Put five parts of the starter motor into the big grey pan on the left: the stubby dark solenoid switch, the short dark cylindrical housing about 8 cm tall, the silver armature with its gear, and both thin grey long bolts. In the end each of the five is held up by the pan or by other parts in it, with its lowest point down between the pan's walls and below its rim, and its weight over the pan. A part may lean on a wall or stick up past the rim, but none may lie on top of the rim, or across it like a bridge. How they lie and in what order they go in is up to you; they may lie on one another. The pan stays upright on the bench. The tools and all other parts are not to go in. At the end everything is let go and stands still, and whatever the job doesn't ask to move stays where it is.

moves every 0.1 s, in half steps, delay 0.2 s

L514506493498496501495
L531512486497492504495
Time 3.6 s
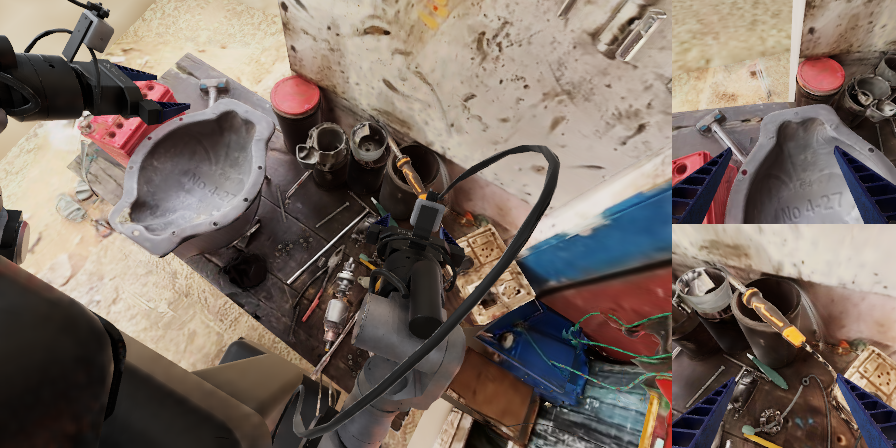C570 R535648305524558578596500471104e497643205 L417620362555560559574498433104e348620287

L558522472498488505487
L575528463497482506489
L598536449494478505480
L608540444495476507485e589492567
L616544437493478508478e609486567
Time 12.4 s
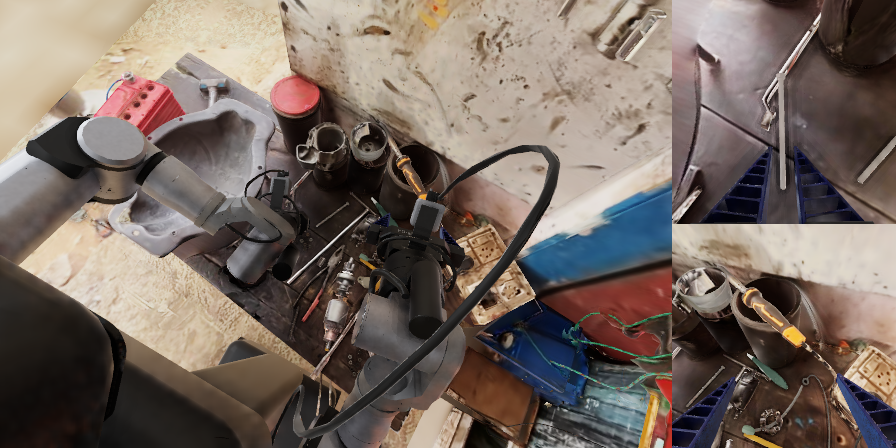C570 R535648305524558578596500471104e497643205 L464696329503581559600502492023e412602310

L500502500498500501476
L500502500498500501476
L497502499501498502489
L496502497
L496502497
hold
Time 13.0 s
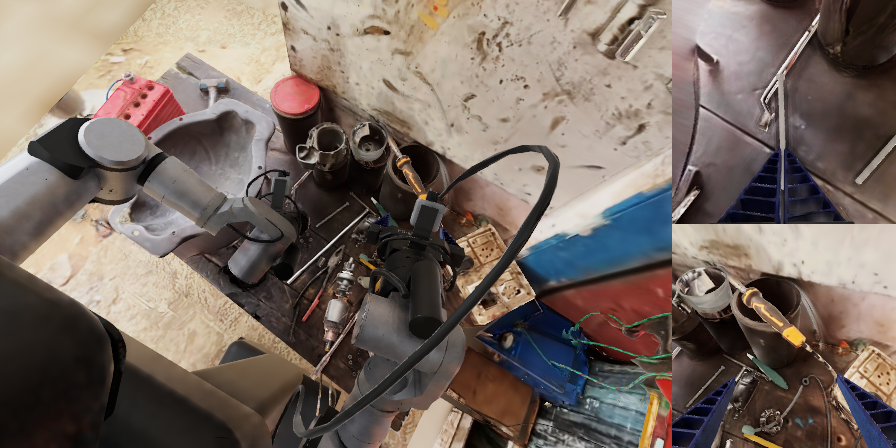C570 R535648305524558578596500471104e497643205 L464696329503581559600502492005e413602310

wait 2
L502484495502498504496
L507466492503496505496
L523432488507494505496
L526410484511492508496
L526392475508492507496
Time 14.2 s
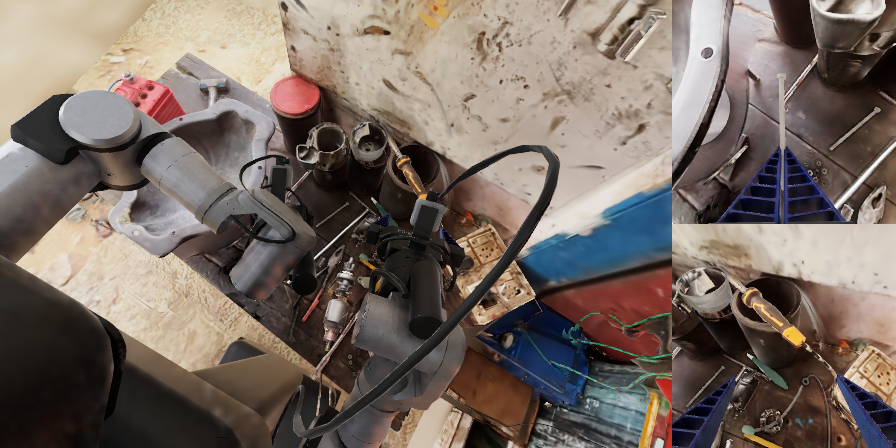C570 R535648305524558578596500471104e497643205 L463660320489579561599514500005e416586312

L431418527493520486496
L417456532491522482496
L404504536490520485496
L400534538490518485496e312488476
L400566534494514488496
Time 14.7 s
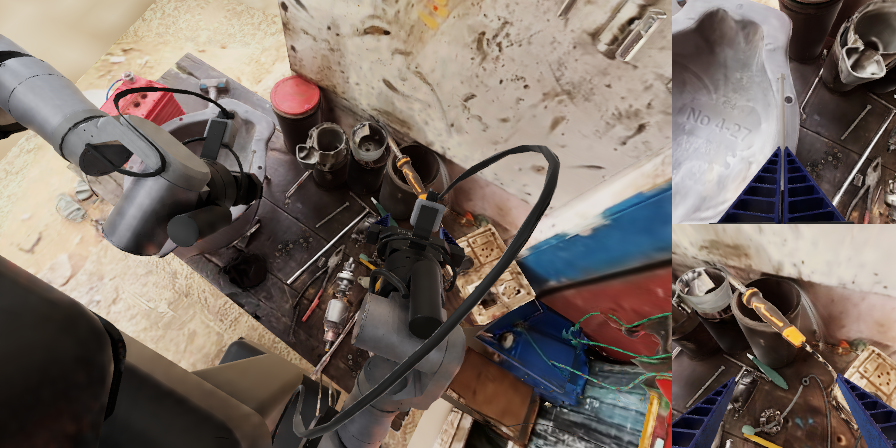C570 R535648305524558578596500471104e497643205 L446645326508584554599502483005e388570319

L407582530496512488496
L423590517495510491496
L435586518499506494496
L453574513500504496496
L465560511499502498496
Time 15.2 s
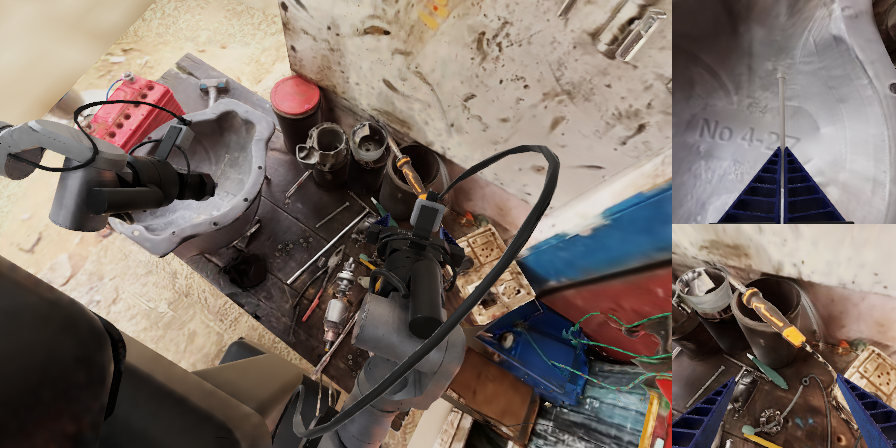C570 R535648305524558578596500471104e497643205 L423666334525584547595489470005e351571310

L480542510
L486532512502502499496e489522492
L493522508e489518492
L496514509
L505504509
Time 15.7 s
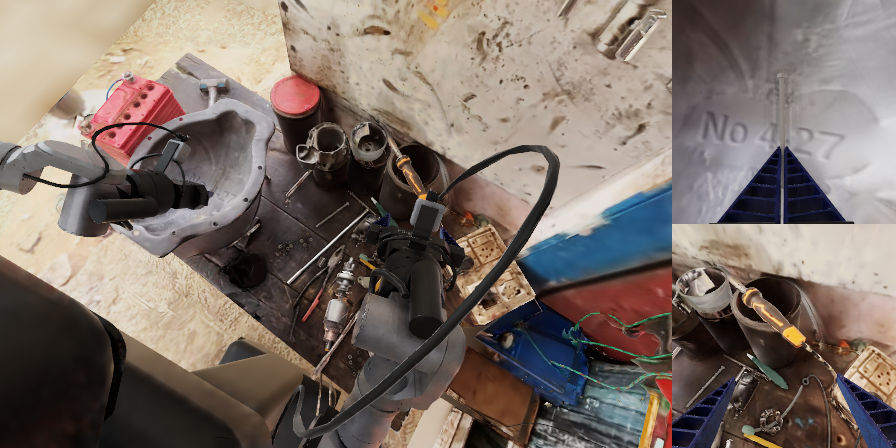C570 R535648305524558578596500471104e497643205 L416678335527585546594488468005e347576307

L505498509
L504494507501500497514
L504494507501500497513
L504496507502500499509
L504496507
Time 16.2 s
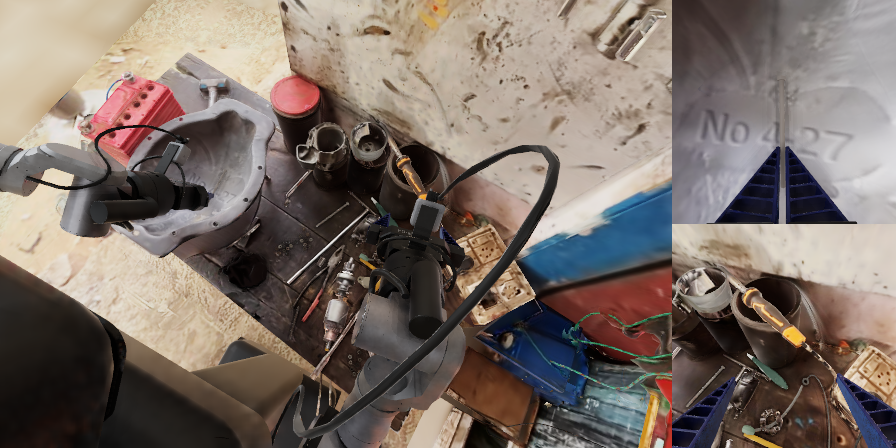C570 R535648305524558578596500471104e497643205 L416679335528585545594487468012e346577306

L503496505
L502496504
L502498504
hold
hold
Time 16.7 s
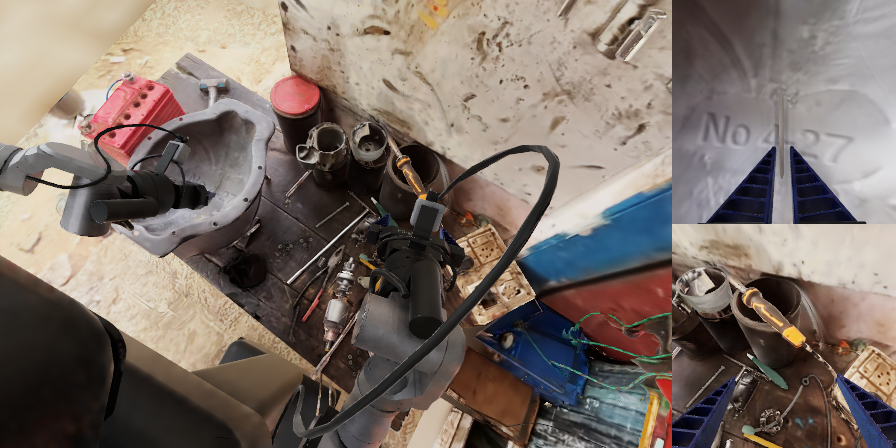C570 R535648305524558578596500471104e497643205 L416679336528584546594487468016e346575306

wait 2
L509482500501502502500
L517464498501504502500
L536438495500508500500
L545420495501512502500
L566402493501516502500
L579394486502518504500
L598400485504520503500
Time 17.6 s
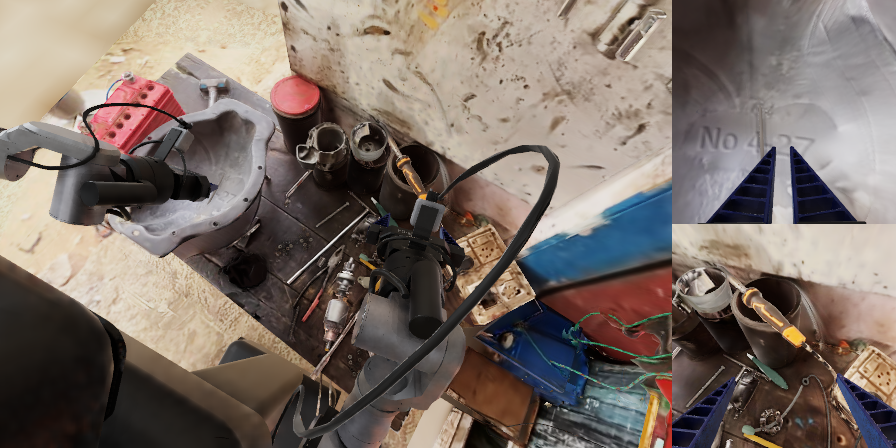C570 R535648305524558578596500471104e497643205 L424665335529585544592489462016e349571308

L605412481502522504500e569496538
L617444482503522505500e596518545
L629470483503520505500
L622518479502522508506
L614550486504520507506
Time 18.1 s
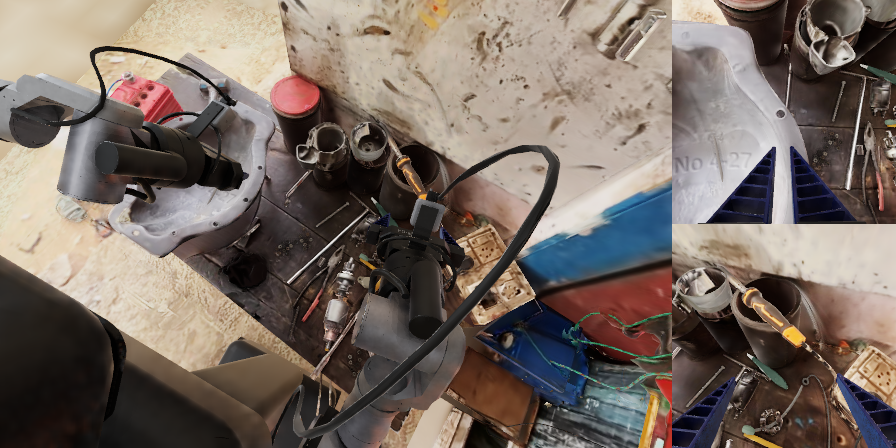C570 R535648305524558578596500471104e497643205 L451645330532586539583494445016e367569316

L593586488499518507505
L583598491500518504500e580580494
L566614493500516504500e565590486
L561618491499514503500
L542606498500512504500
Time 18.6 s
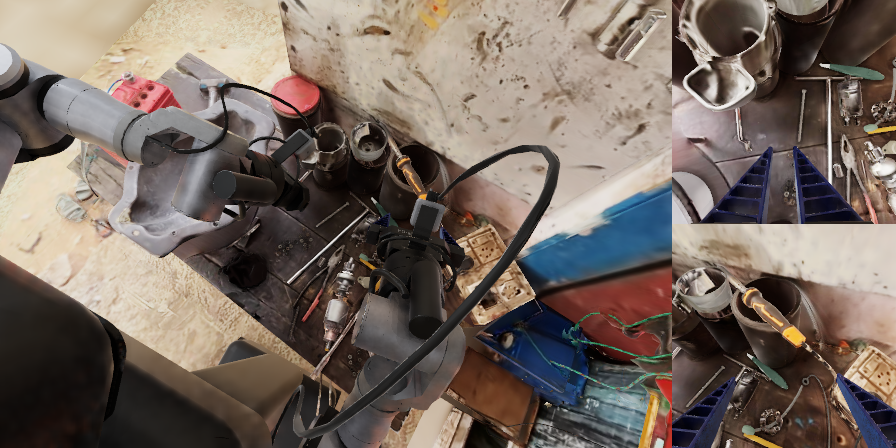C570 R535648305524558578596500471104e497643205 L480661326536587534570499429023e394583320

L530592500499512503500
L518564504501506502500
L505546502501502502500e509534486
L503522501e500522491
L497510499
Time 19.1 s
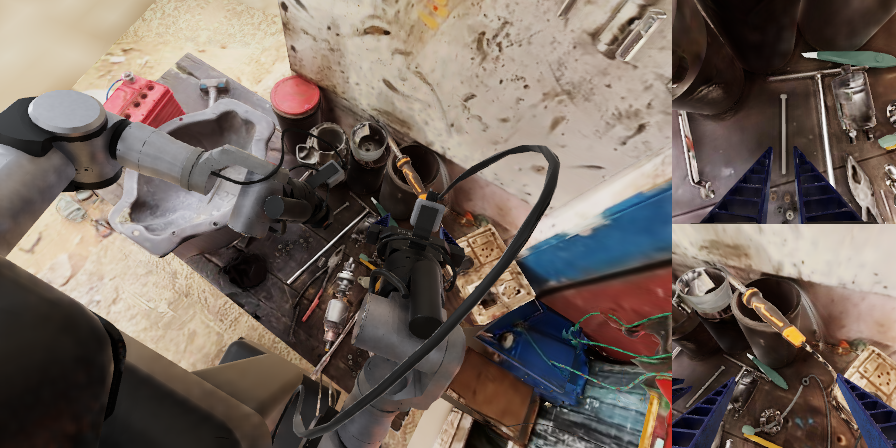C570 R535648305524558578596500471104e497643205 L490683326539587531563500422023e404596315

hold
L498504496
L498504496
hold
hold
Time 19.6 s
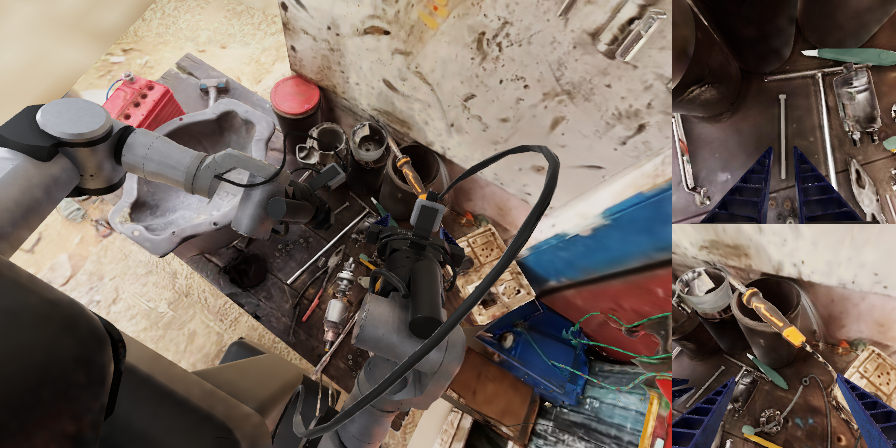C570 R535648305524558578596500471104e497643205 L490685326539587531562500422023e405599314

hold
L501514502
L502526504
L505540506
L509548509
L505540509
L501528506
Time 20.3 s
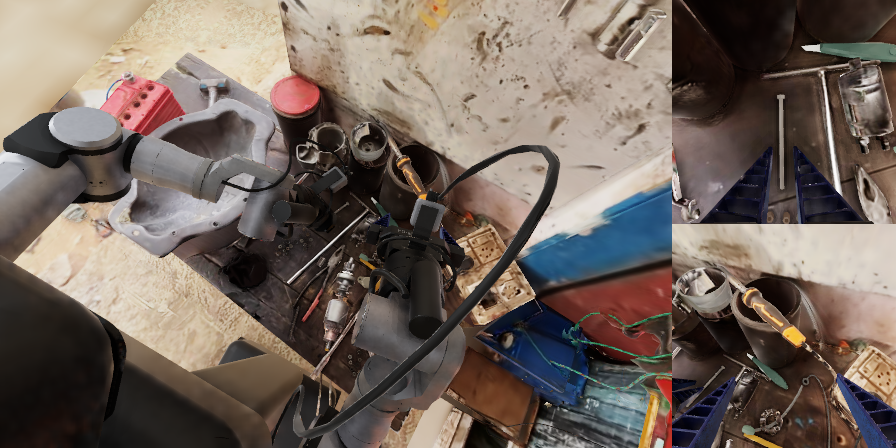C570 R535648305524558578596500471104e497643205 L492691327539587531562500422023e406602313

L502516504
L500510500
L500504500
hold
hold
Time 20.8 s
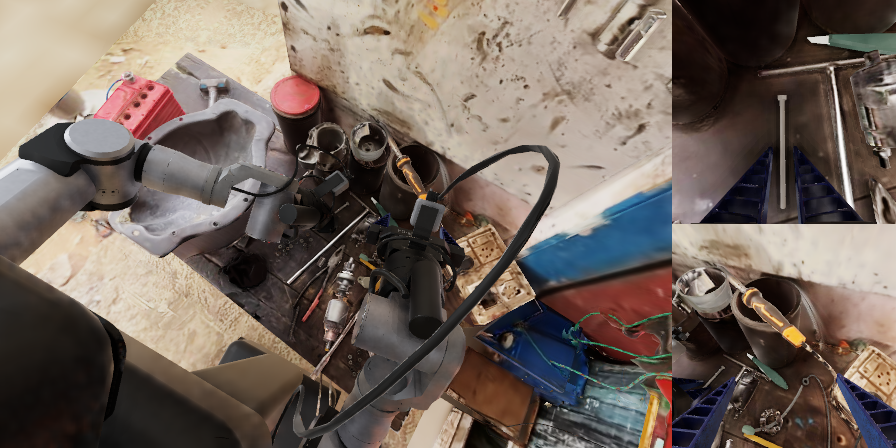C570 R535648305524558578596500471104e497643205 L492696328539587531563500422023e408605311

hold
L500502500498500501477
L500500500498500501477
L495500503499498503489
L496500502
hold
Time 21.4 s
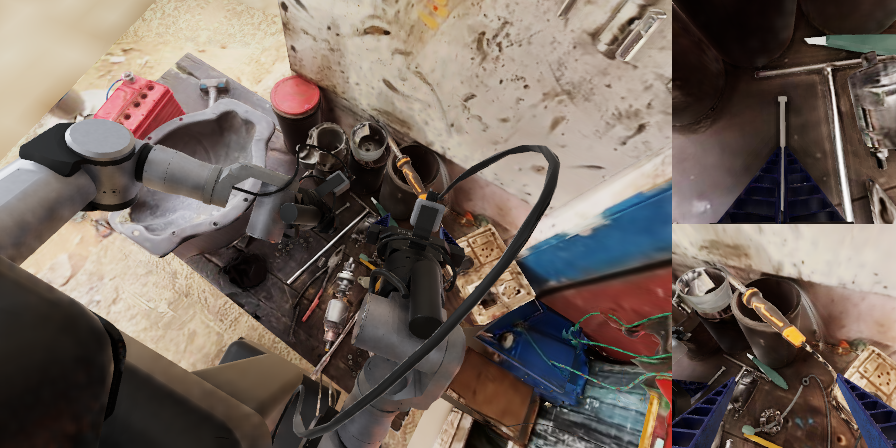C570 R535648305524558578596500471104e497643205 L493696327539587530562500422005e408605311

hold
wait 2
L494482497
L489462492
L488426486501498497496
L484404479501498497496
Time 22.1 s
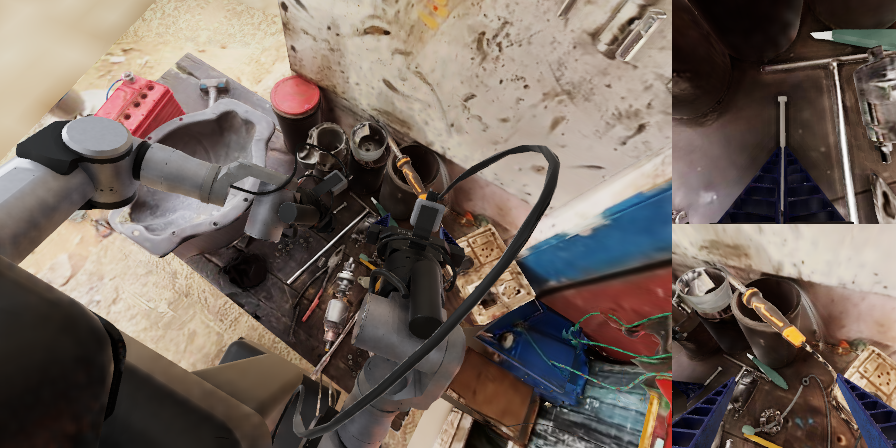C570 R535648305524558578596500471104e497643205 L491695327537588531563501423005e407603312

L468386478502498499496
L455376478501496502496
L442374483503496501496e445450520
L434378487503496501496e438456514
L422394493503494501496
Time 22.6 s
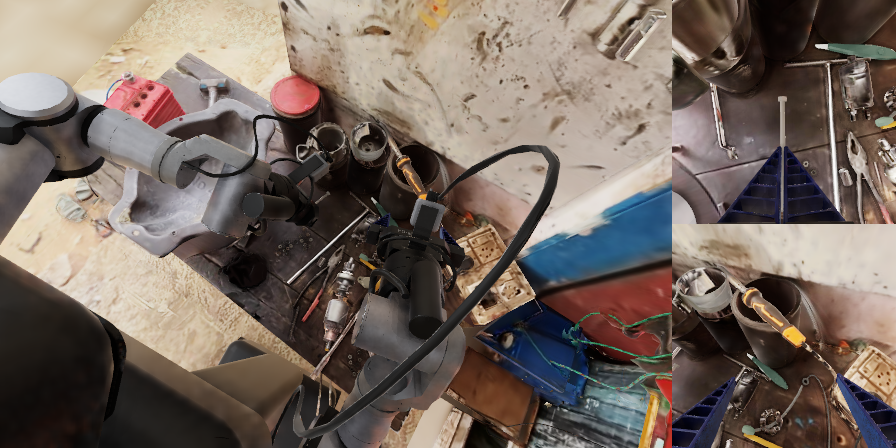C570 R535648305524558578596500471104e497643205 L479669324533588534568503426005e397590318

L416396503506496499496
L399424514506496499496
L389450524508494498496
L380496529506494499496
L382524532507498501496e375490450
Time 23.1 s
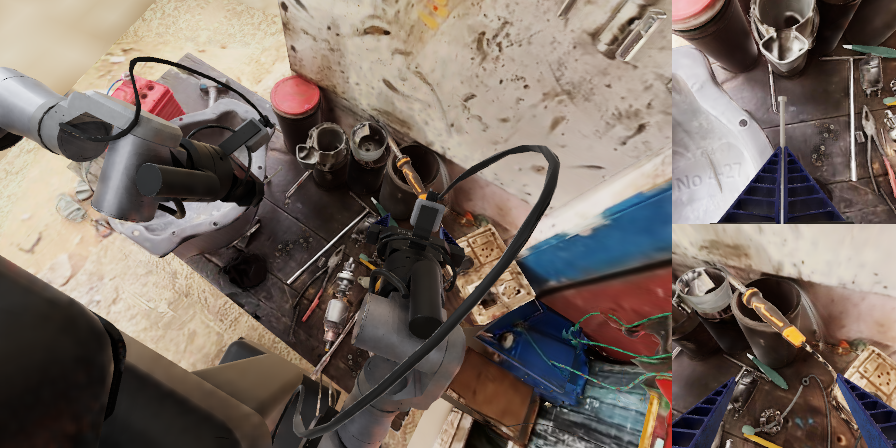C570 R535648305524558578596500471104e497643205 L454645326529587540573507432005e374577318

L388560531503498505496e397504450
L402580533500498504496
L417592532501498506496
L428594531499496507496
L448580522497498506496
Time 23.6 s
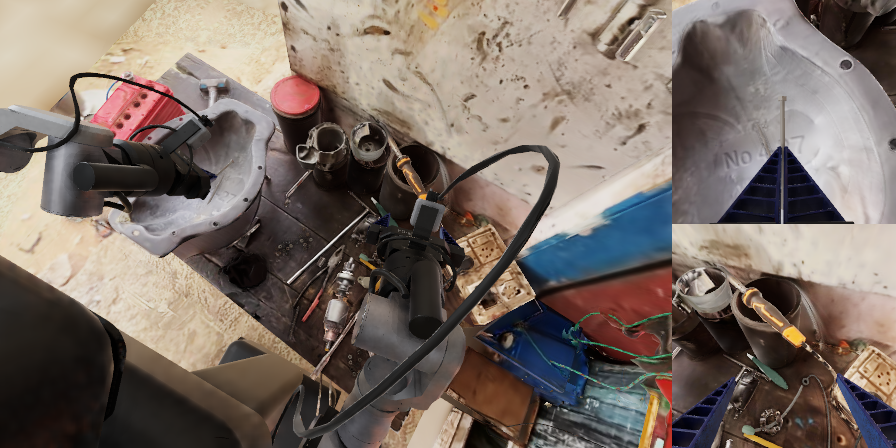C570 R535648305524558578596500471104e497643205 L424660337526585546574513434005e348575307

L461564520
L478546514499500503496
L483536511
L494524510
L494518505501500502496
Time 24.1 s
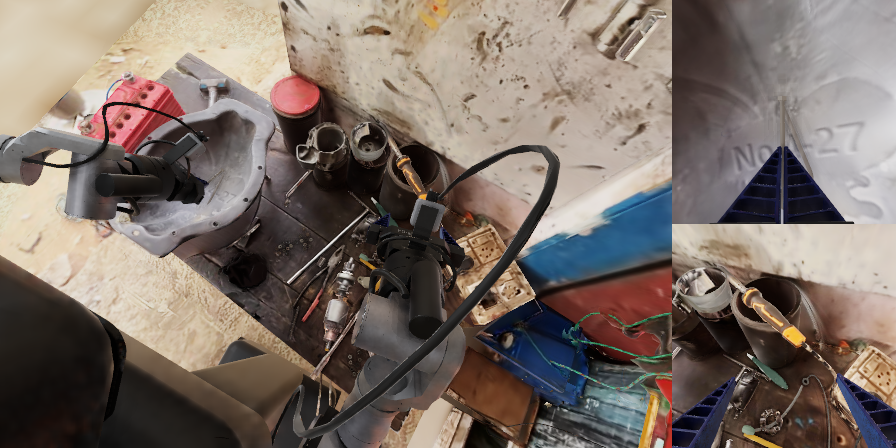C570 R535648305524558578596500471104e497643205 L414676341522587545575514435005e344579305

L499508503
L504500503
L504498503500500500514
L503498501500502500513
L504496503500502500509
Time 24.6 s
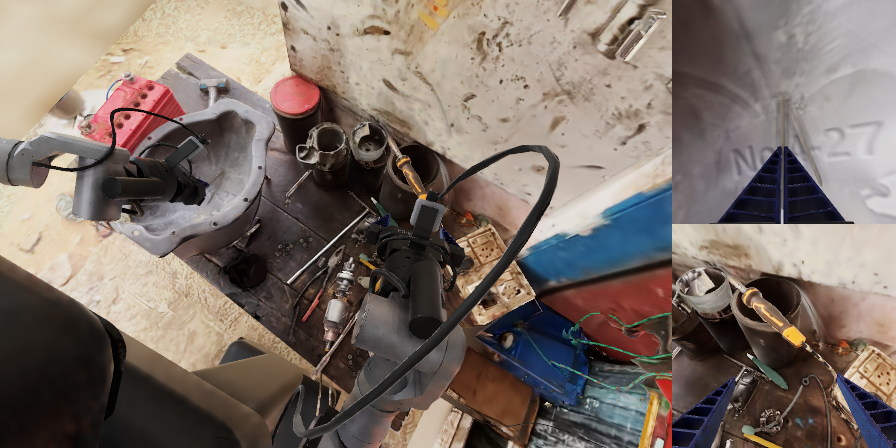C570 R535648305524558578596500471104e497643205 L413678342521587545575515435006e345581305

L504496503
L504496503e495506496
Le495506496
hold
hold
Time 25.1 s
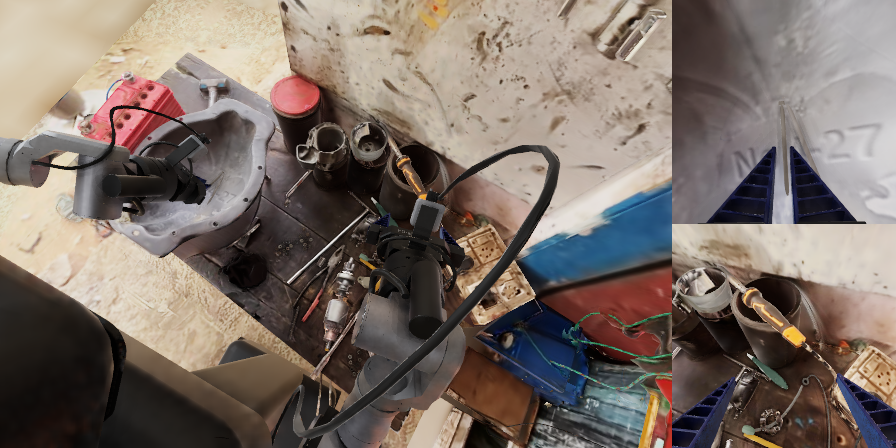C570 R535648305524558578596500471104e497643205 L414678342521587545574516435016e345582305

hold
hold
hold
hold
R494500497492500502500 L492484502502498499500
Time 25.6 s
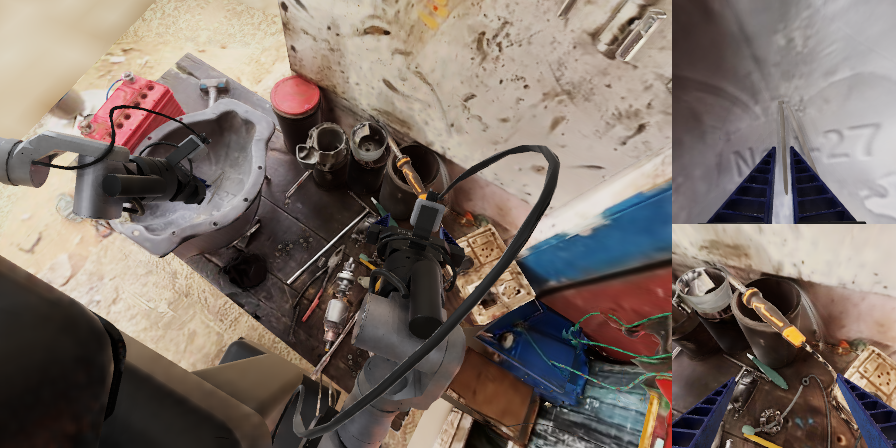C570 R535648305524558578596500471104e498643206 L414678342521587545574515435016e344581304

R489500492483500507500 L485466506501496497500
R480494492473498509495e572478553 L473440509502494495500
R476494488463498510495e591464570 L464418514503494494500
R469490484454494511493 L448402518505490493500
R461490482449494515495 L438394523506490490500
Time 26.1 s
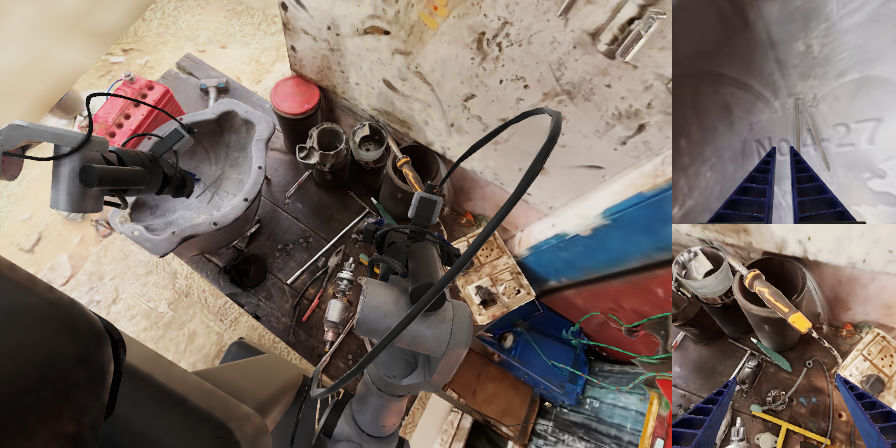C570 R532649302519572566596501471101e508637213 L408669343522586546577514438016e340572300

R471502461434498512494e692294562 L425398530508488489500
R474500459430500509495e607314584 L417402536508488489500
R474498466435498509493e537358589 L411410537506488490500
R466500473442498510495 L405414547508486489500
R457508466445500511491 L401418549510486488500
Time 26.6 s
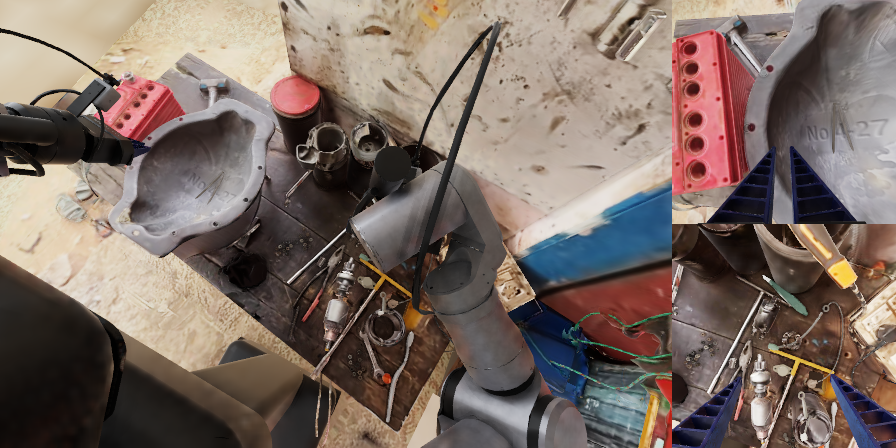C570 R520648295504597523597502475090e543603230 L390643350525582552584508446016e334545281

R447514460443500512493 L409432547510486493500e521454458
R473510478467500506500 L433448535506488495500e495492464
R472538463487500498489 L424440540507488492500
R446568431491500496490e508516485 L412426548511486490500
R443594417510498488495e525516462 L416430546511486490500
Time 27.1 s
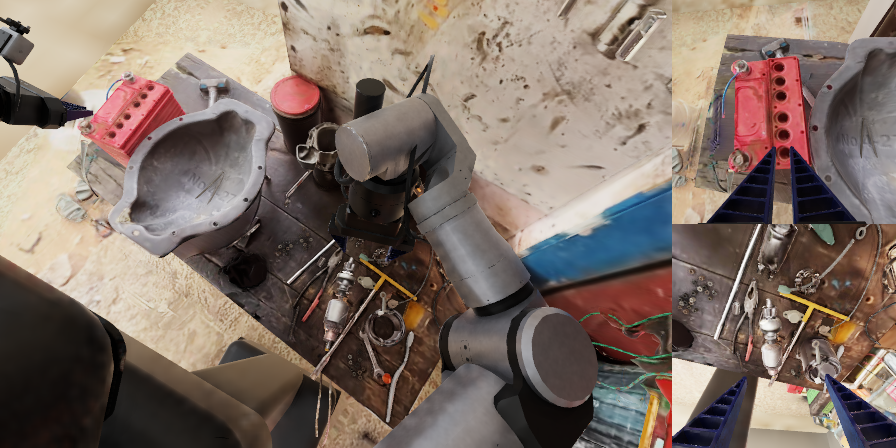C570 R508652285496598482597499474076e540589245 L367625360526577559589503455016e335534267

R462598423531498477500 L429442537509488491500
R467586427534494478500 L451460528505492493500
R469572437531492482500 L467472519503494496500
R479550455521494489500 L485486510
R480534465511496494500e496506502 L495494503
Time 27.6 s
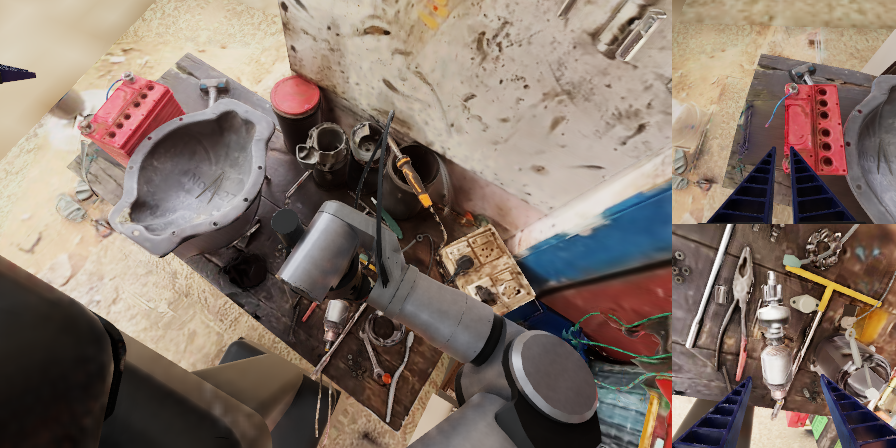C570 R499675269514599506595488472071e543596237 L351612368526571565593499464016e329540260

R493516486505498497500e498492510
R498502496
hold
hold
hold
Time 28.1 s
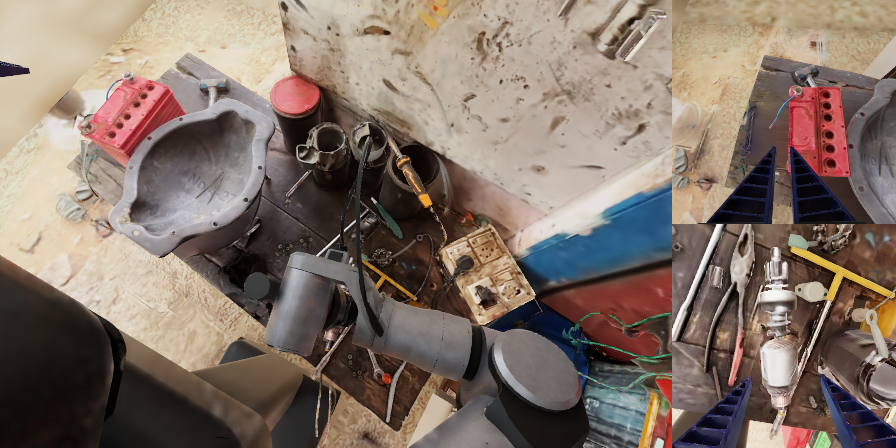C570 R496679264516598510596487474071e543598236 L351611369525571565593499464016e329541260

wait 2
R500516504501500502500
R500532509502500504500
R502552504
R504564503499502503500
R501552497
R503536496
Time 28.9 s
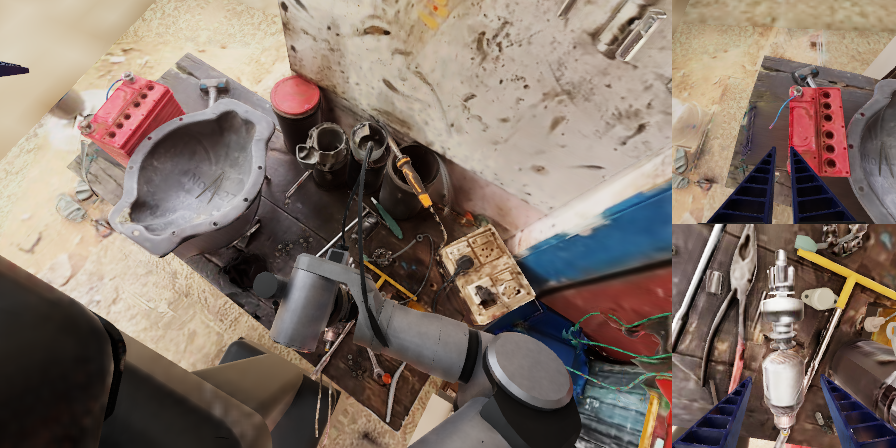C570 R496687267514598512596490474071e542601235 L351611369525571566593499464016e329541260

R499518498500500500460
R501508497500500500460
R499502498500500500460
R499502498500500500460
R499502498500500500460
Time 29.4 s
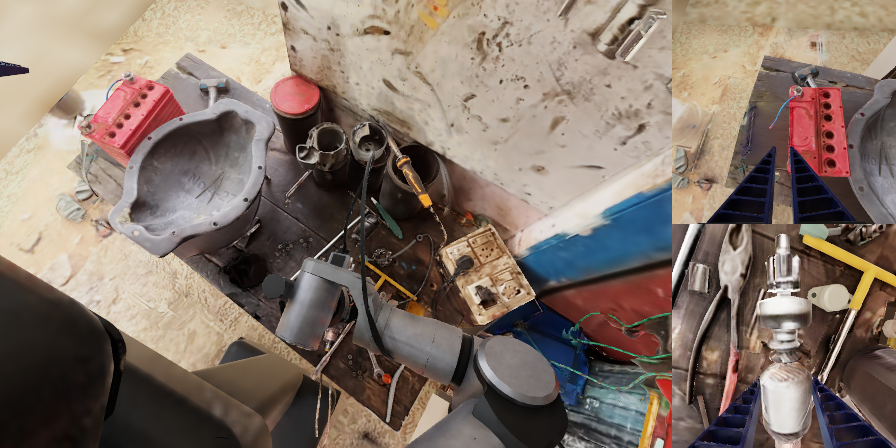C570 R496693267513598512596490474049e541604233 L351611369525571566593499464016e329541260

R499502498500500500460
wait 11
R496484502495502496490
R496466505494502492490
R487432523493502483490
R484408533490504476490
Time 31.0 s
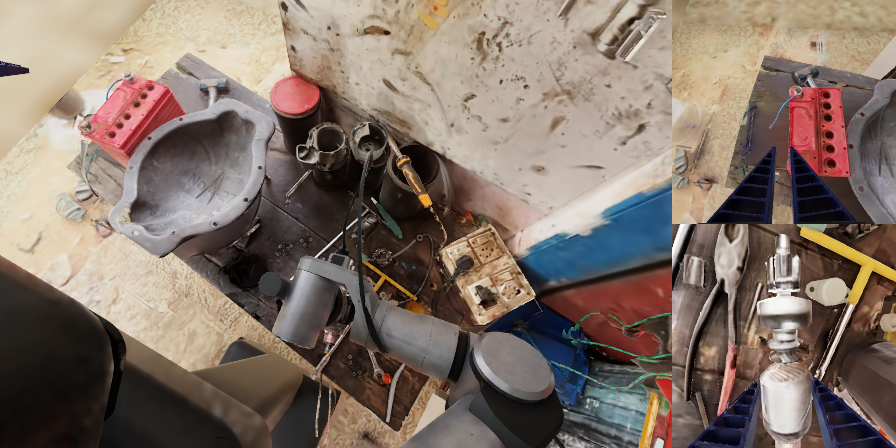C570 R496691265516598508595487473049e539603237 L351611369525571566593499464016e329541260

R465394550488502472490
R462384561487504466490e390422622
R450384569488506468490e374380617
R457386574489506465490
R448400579496504479490
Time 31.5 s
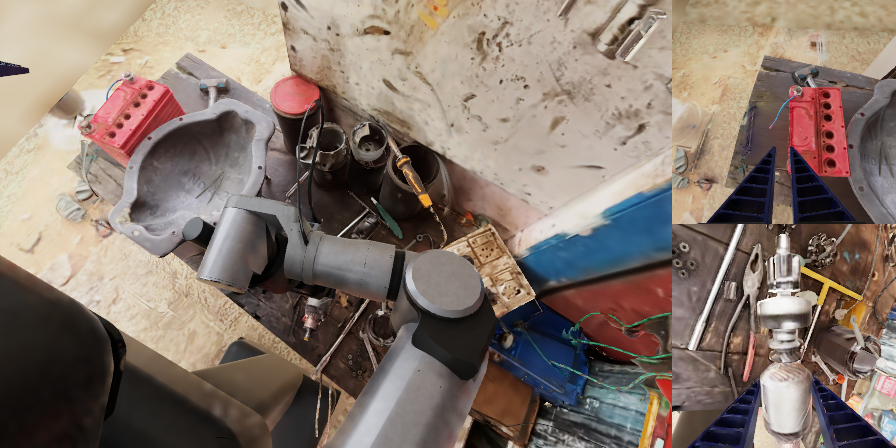C570 R486664275541591492587459474049e518591261 L351611369525571566593499464016e329541260

R436412581503502496490
R420434584513500520490
R408452588522498538490
R404466588523496544490e495458498
R402472589523496544490e495464498
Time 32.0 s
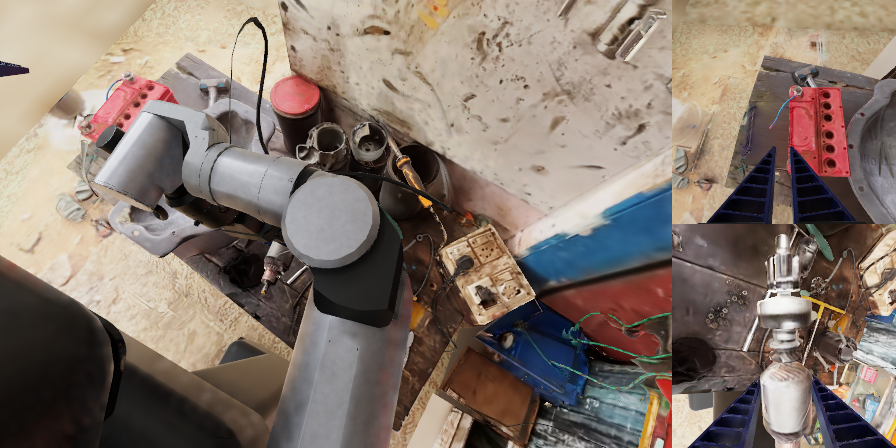C570 R469647293538592494588462473049e497573271 L351611369525571566593499464016e329541260

R405478590524498542490
R402484589522500543490
R397494587526500545490
R399502588528500546490
R405526581532498544490
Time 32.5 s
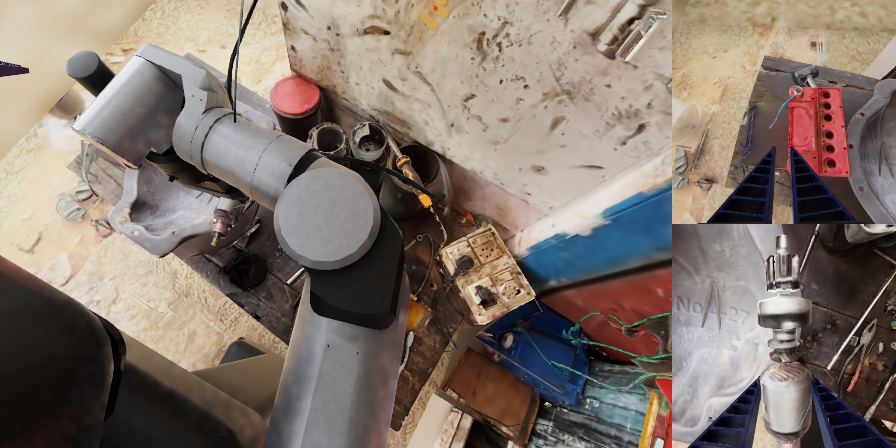C570 R440644319494598519596511473049e496572271 L351611369525571566593499464016e329541260

R408546575535500545490
R427566549529500539490
R442572535525498534490
R459562521517498527490
R470548516511500521490
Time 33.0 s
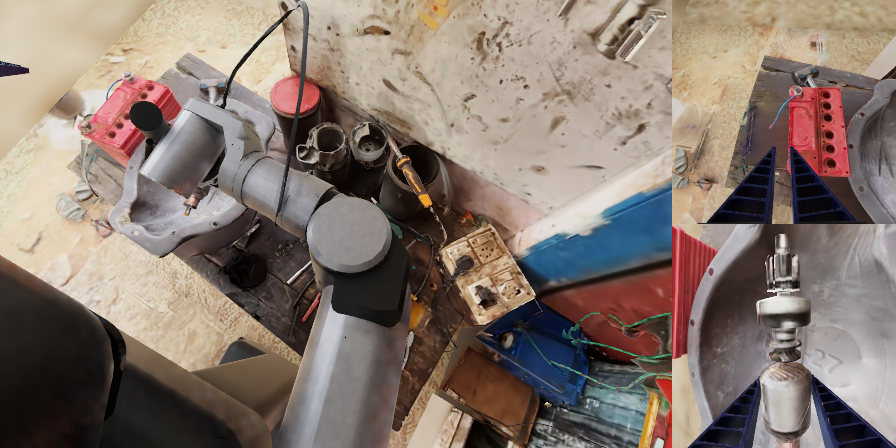C570 R420658337461581544585551483049e499587269 L351611369525571566593499464016e329541260

R479530516510500515490
R483520511507498514490
R485510510506498511490
R489504508504500507490
R489498506
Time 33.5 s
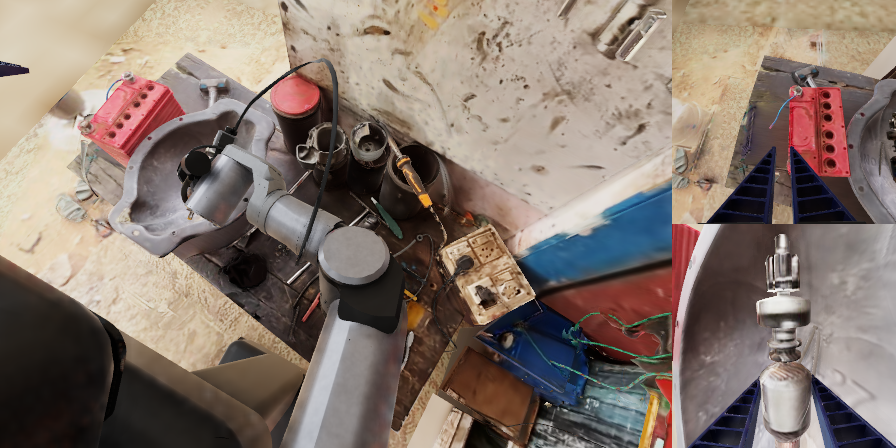C570 R416668339452573549578561487049e500599266 L351611369525571566593499464016e329541260

R493494504
R493492504502500504514
R494492501502500504511
R494492501501500502508e500488504
R496494500e498488505
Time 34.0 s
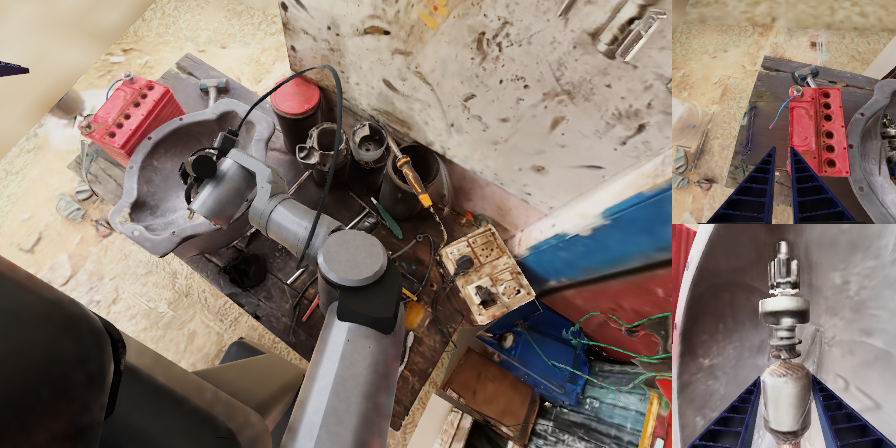C570 R415669340450571550577563488060e500600266 L351611369525571566593499464016e329541260

R496494502
R496496502
R496496502
hold
hold
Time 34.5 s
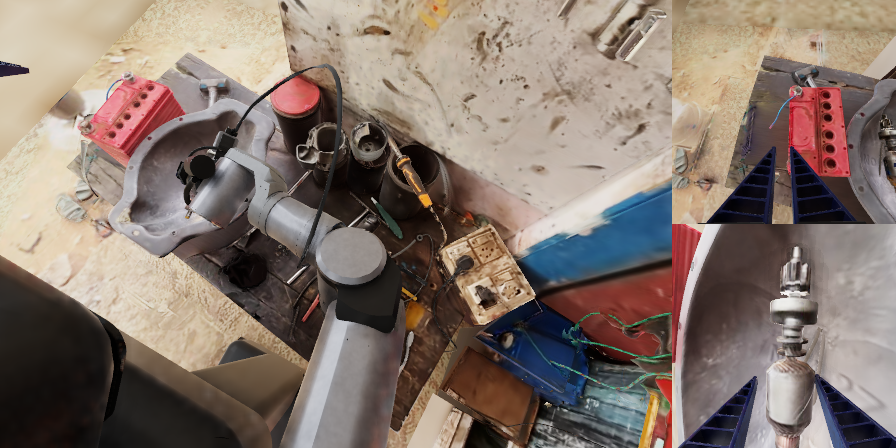C570 R415669340450571550577563488060e500599266 L351611369525571566593499464016e329541260

hold
R502504499
R502504499
hold
hold
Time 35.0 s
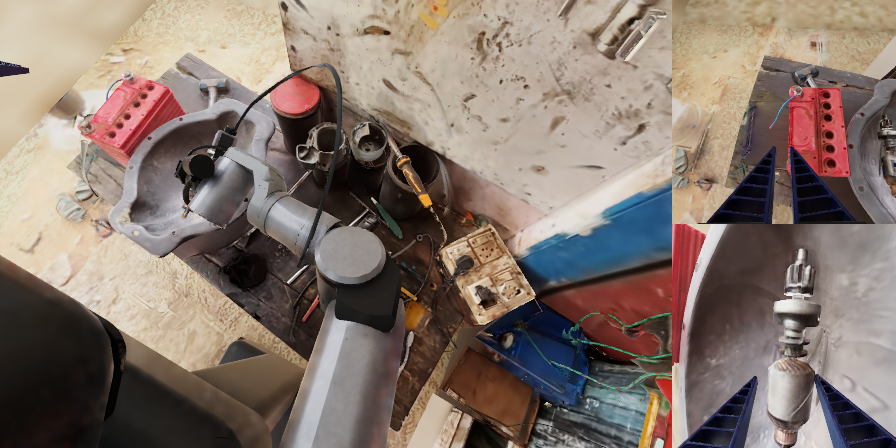C570 R414668340450570550576563488060e500598266 L351611369525571566593499464016e329541260

R509486500499502494500
R518468500499506489500
R530438500501510479500
R538418496501514472500
R559406487505516470500
R581408478505520470500
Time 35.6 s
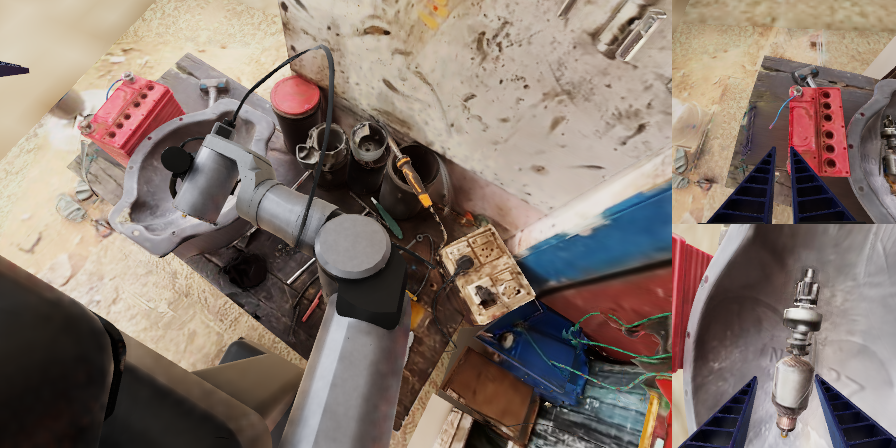C570 R421657339465577553583552480060e502589268 L351611369525571566593499464016e329541260

R602430470506522472500
R609450462506520477500
R618486459505520479500
R619510461507518483500e568518471
R618538459506518486500e568542467
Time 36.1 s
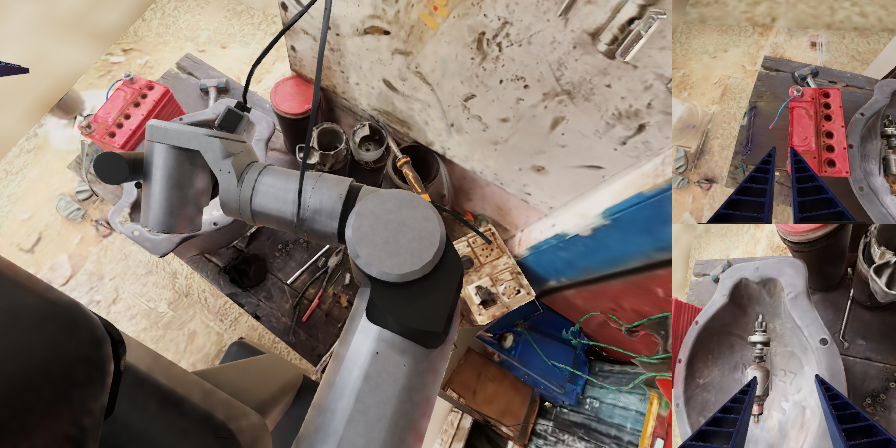C570 R445642333493580560587534465060e511575267 L351611369525571566593499464016e329541260

R613552457505518488500
R610564456504516487500
R609572459502518487500
R605578459500518487500e543558457
R604580462502518486500e539564453
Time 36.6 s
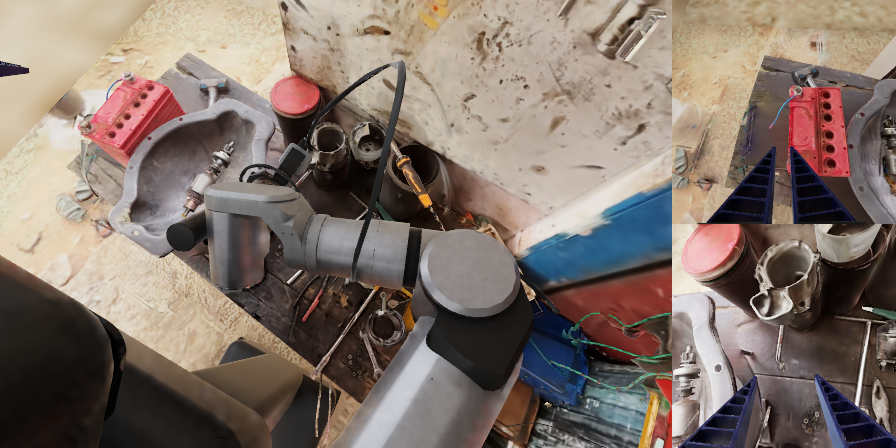C570 R475653323513575565584526452060e526582259 L351611369525571566593499464016e329541260

R600582459500518487500
R600582459498516488500
R587570468499514489500
R575560470499512489500e516540462
R551540480501508493500e512532471
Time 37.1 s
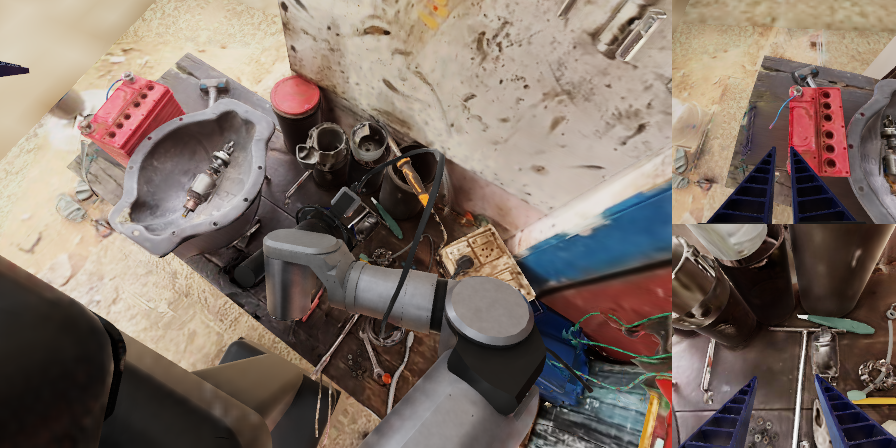C570 R503674314533571562577517439060e535594248 L351611369525571566593499464016e329541260

R536530483500508496500
R517512493
R506506495
R504502498
R504502498
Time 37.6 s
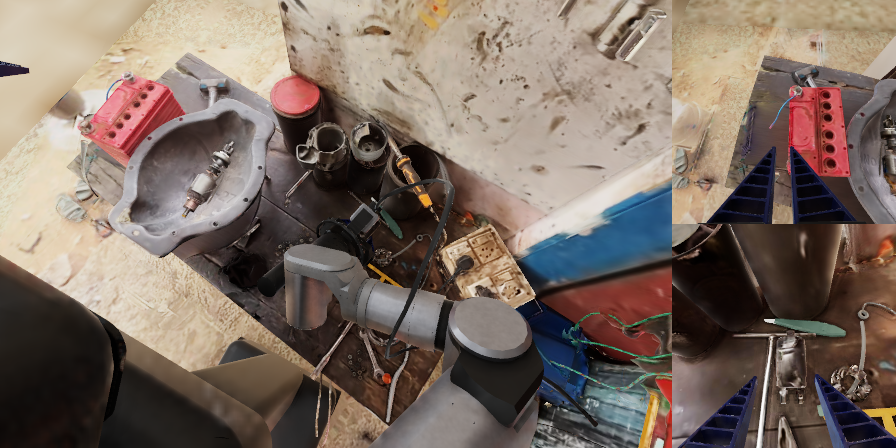C570 R510679311538569561575515436060e537600244 L351611369525571566593499464016e329541260

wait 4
R505516506502500504500
R508530516504502507500
R517550520
R519562524
R517552516
R514534511
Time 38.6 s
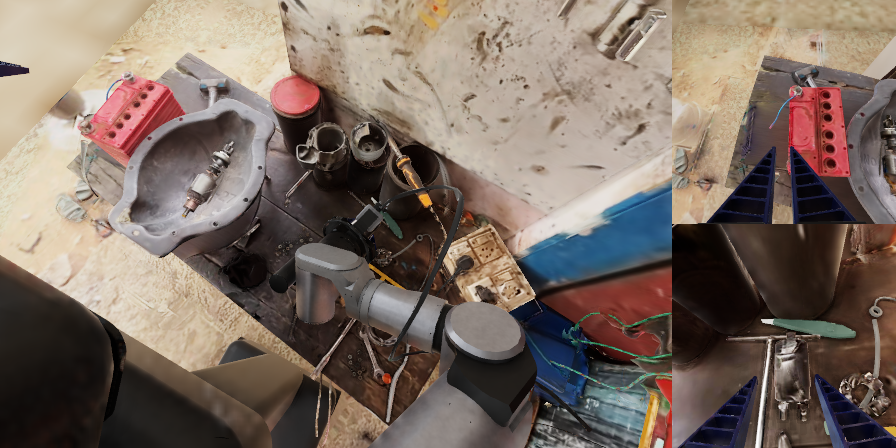C570 R513687315537569562574518436060e536602243 L351611369525571566593499464016e329541260

R505516506501500502460e496514493
R501506502499500503460e501510493
R498500501498500501460
R500500500500502500460
R500500500500502500460
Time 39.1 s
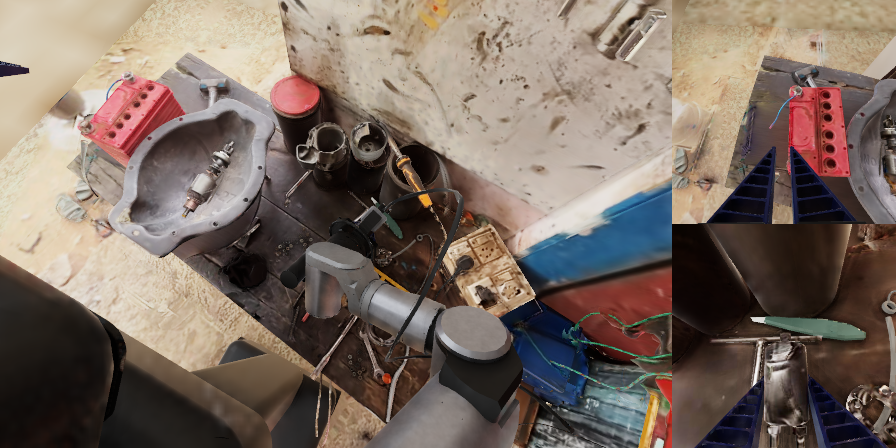C570 R515694317536570562574518435042e535606242 L351611369525571566593499464016e329541260

R498500501500500500460
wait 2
R495480496500496500490
R492460493500492500490
R478424496501484497490
R463400499498478496490
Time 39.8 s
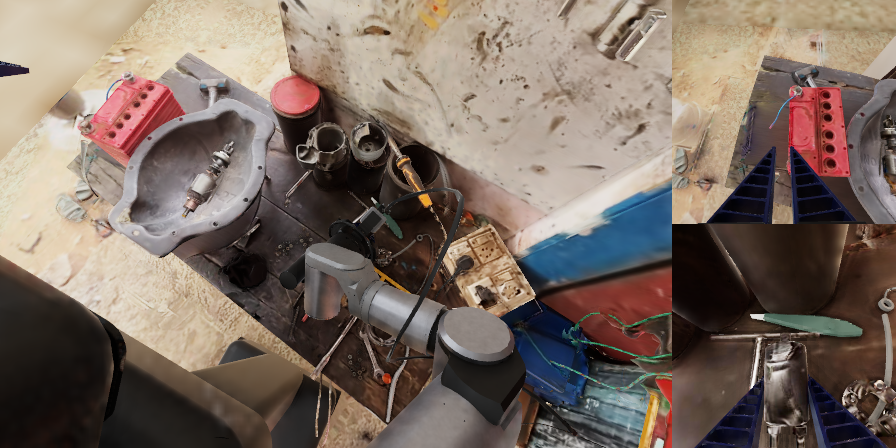C570 R514691315535571561575517437042e536603242 L351611369525571566593499464016e329541260

R430390509497468495490
R408390518499460494490e499456523
R389396524497458495490e485466532
R389404524496460493490
R382406532499458494490
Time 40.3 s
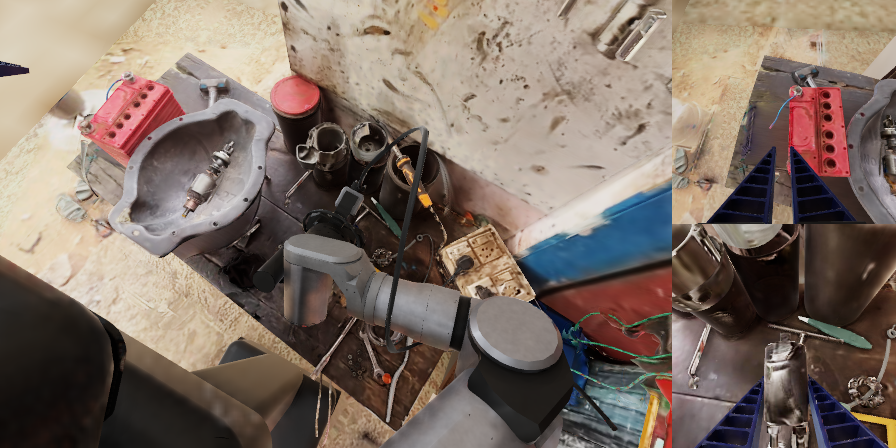C570 R499669315522573565590510458042e538592245 L351611369525571566593499464016e329541260

R385408535500460491490
R384414542502460490490
R383420547502460490490e440474549
R378440552500460491490e429488546
R373458555496460493490
